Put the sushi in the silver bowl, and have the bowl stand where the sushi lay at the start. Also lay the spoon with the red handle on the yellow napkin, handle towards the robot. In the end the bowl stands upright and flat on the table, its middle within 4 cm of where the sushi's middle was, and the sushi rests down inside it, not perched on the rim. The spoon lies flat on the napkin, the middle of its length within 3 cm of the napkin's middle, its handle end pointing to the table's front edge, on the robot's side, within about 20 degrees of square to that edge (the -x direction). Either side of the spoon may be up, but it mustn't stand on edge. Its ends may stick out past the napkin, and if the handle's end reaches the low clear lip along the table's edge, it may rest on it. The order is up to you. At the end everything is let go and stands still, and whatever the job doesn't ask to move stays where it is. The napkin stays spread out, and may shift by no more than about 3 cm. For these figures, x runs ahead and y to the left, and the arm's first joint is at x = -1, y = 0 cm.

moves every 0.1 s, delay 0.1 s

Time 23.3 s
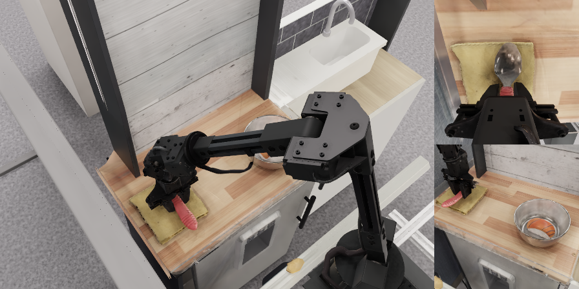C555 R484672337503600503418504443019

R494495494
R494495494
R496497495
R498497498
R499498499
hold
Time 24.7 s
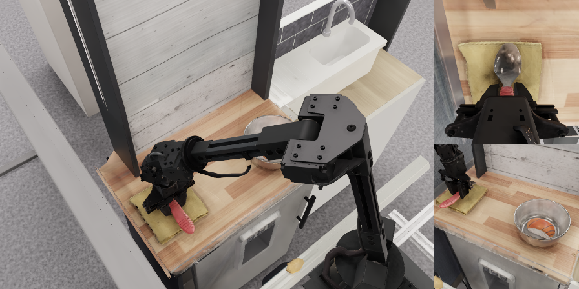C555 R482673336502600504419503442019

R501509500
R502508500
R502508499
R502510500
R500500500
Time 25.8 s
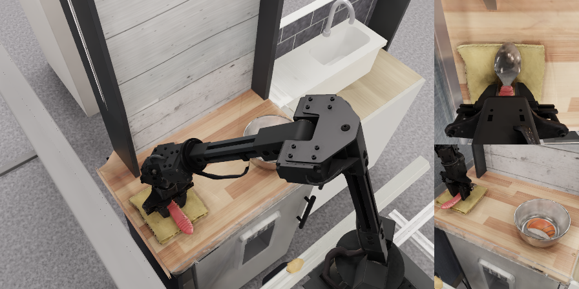C555 R481674336500600504419503442028

R501502500
R501502499
R501502499
hold
R501478500
R503455501
R511457510502500499500
R519470518504500499500
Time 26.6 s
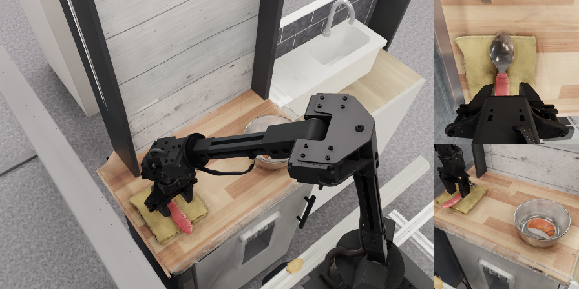C555 R484667336504600504419506442034

R527481521504500497500
R531489523503501497500
R534493527503502497500
R536496527503503497500
R524496519502503498500
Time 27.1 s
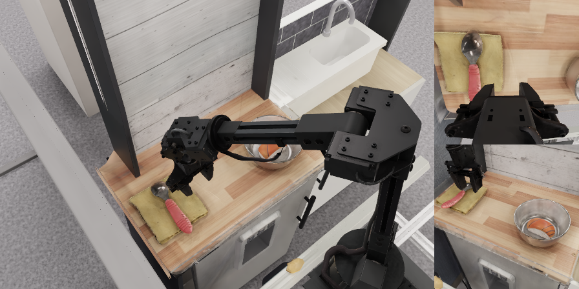C555 R495661343510599510422514439034

R524496519502503498500
R530496522503501497500
R533495524503502497500
R525495519502503499500
R520499515502503500500
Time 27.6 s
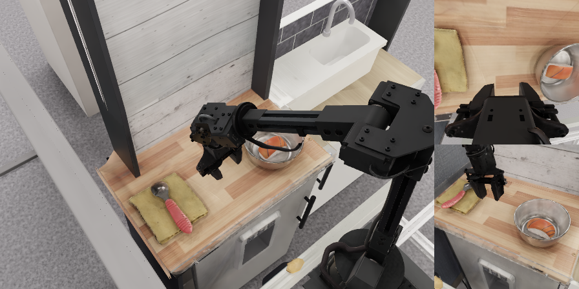C555 R508661351517598513423521440034

R518502514502502500500
R517502513501501499500
R515501512
R512500510501502500500
R511500509
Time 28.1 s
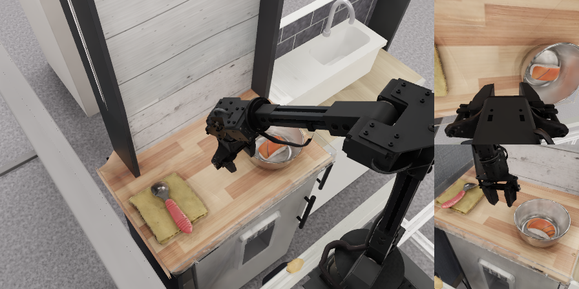C555 R514662355518597515423523441034

R510500508501502500500
R510501508
R510501508501502500500
R510500508
R507499506
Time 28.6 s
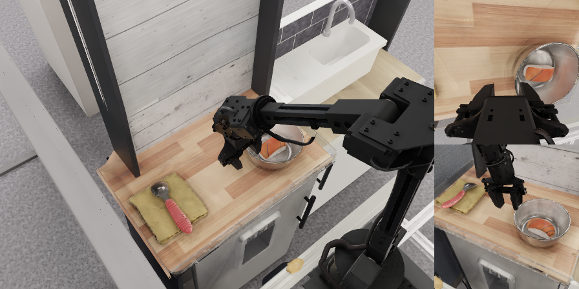C555 R517663357519597516423525442034

R505498505
R505498504
R504498504
R504498504
R504498504
R503498503
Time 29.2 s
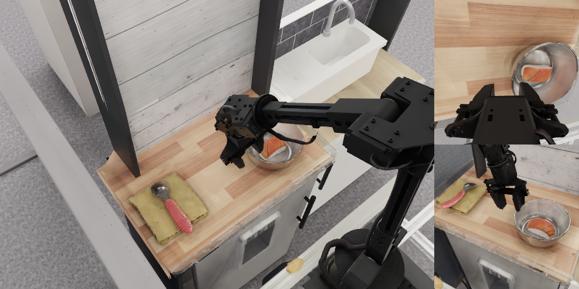C555 R518663358519597516422525442034

R502499502
hold
hold
hold
hold
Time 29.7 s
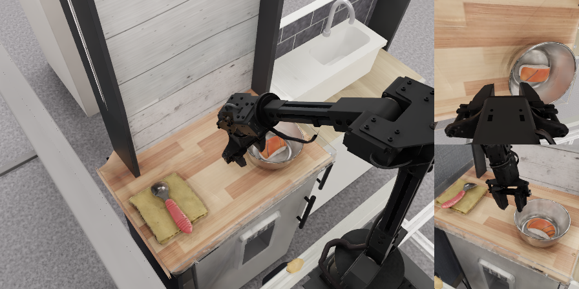C555 R519663359520597515422525443034

R501506501
R502512502
R503513502
R503509501
R502508500
R502509500
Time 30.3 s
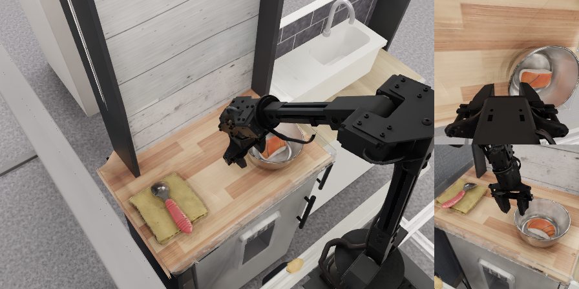C555 R519666360518597517422525442034

R503510500
R503509501
R503509501
R502508500
R501505499
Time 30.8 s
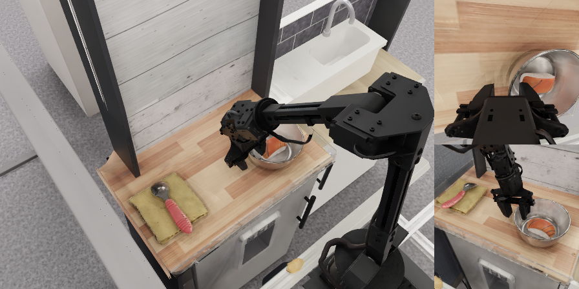C555 R520670361518597517423525441034

R501502500
R501502500
R501502500
hold
hold
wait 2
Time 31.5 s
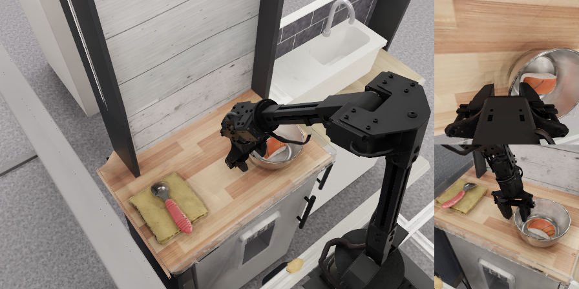C555 R520671361519597516422525442034

hold
R499500500501500500465
R499500500501500500465
R500500499500499500480
hold
hold
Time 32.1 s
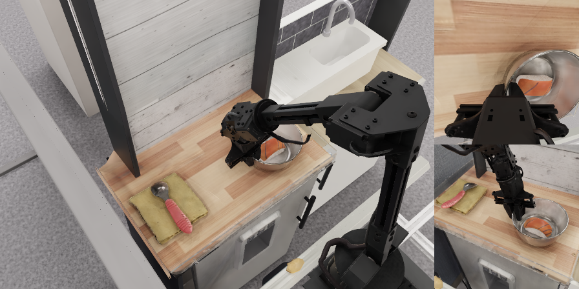C555 R520671361519597517422525443004

hold
R497488505
R494476511
R489481523
R483489534
R489496524
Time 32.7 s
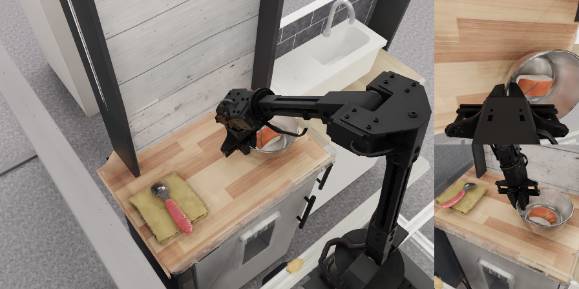C555 R517666367519596518424526441004

R491501522
R488499525
R489497525
R493502519
R494504516
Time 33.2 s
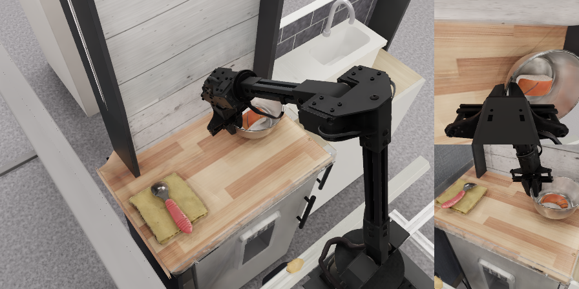C555 R512666378519596518423526441004

R495504514
R496503511
R496502510
R499502507
R500504504
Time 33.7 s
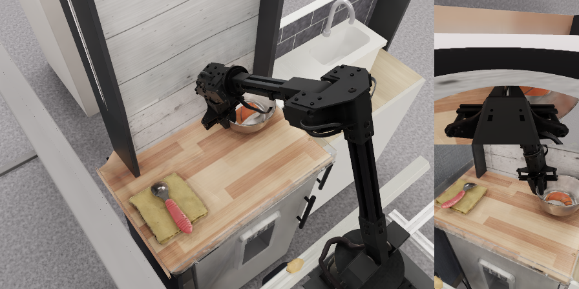C555 R509669383519596518423526442004

R500502502
R500502502
R500503502
R500502502
R500501502
hold
R500500502
R500500502
R500500502
hold
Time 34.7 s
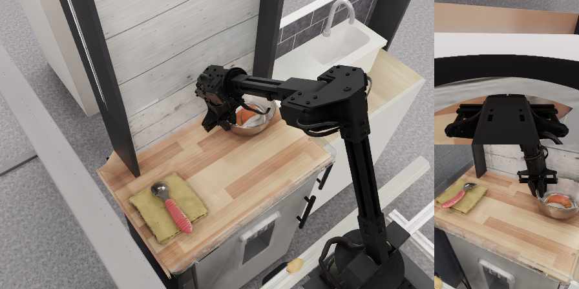C555 R509671383520596517423526441004

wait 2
R503501503
R505501504
R505500504
R504500502
R502500501
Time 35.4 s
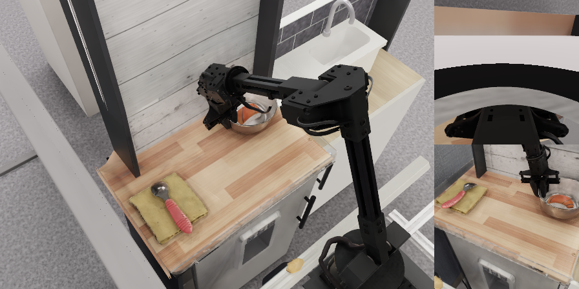C555 R510671384520596518423526442004

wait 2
R501500500500500499528
R501500500500500499528
R500500500499500500520
R499498500
R499498500
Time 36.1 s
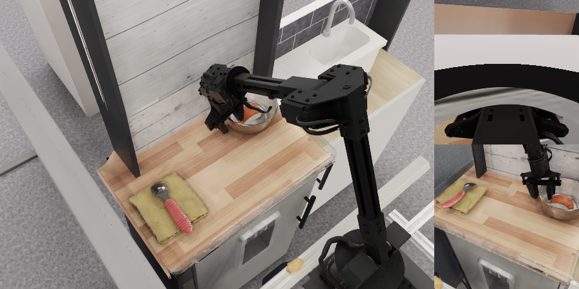C555 R511672384520596517423526442031

R499498500
hold
R495480496
R491461492
R487457479
R485463467
R486477467
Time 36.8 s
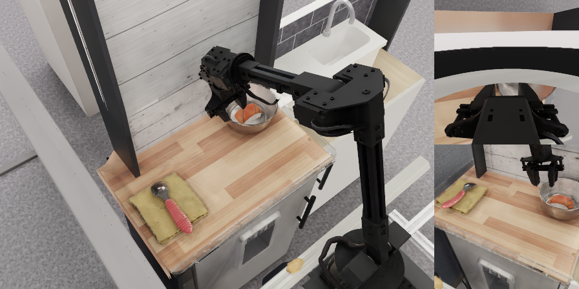C555 R511659382521596517421527445032

R488488472
R492493479
R494495482
R494496485
R494496486
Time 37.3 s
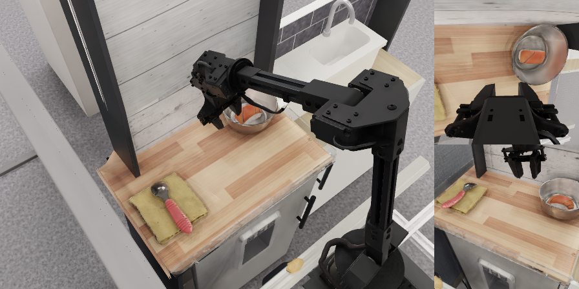C555 R508654373520596518421526444032

R494496486
R494497486
R495497486
R495498488
R495498491
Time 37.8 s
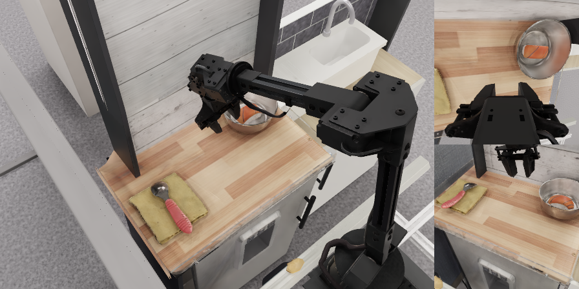C555 R507652370520596518421526444032

R496499492
R496500493
R497500493
R497500493
R496500493
R497500495
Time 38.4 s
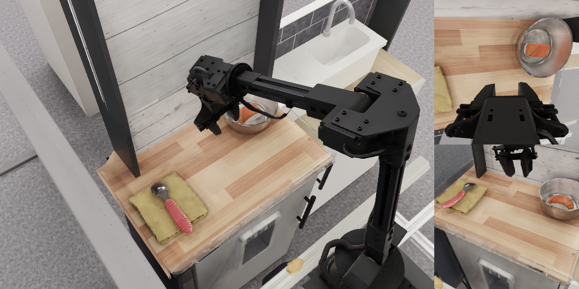C555 R506652369519596518422526444032

R499500498
hold
hold
hold
hold
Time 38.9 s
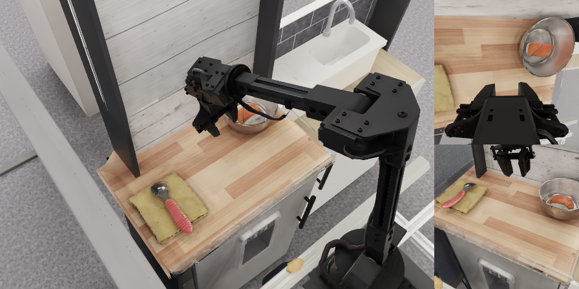C555 R506652368519596518422526443032

hold
hold
hold
hold
hold
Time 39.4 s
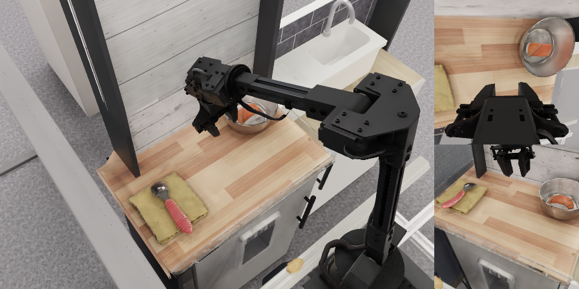C555 R506652368519596518422526443032

hold
hold
hold
hold
hold
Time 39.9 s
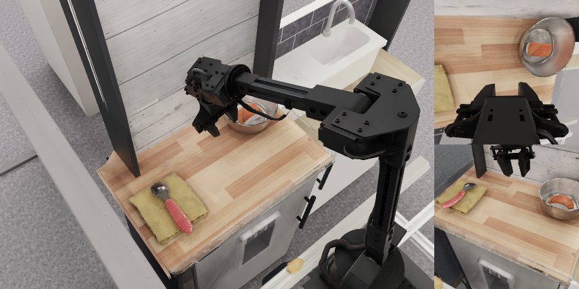C555 R506652368519596518422526443032

done
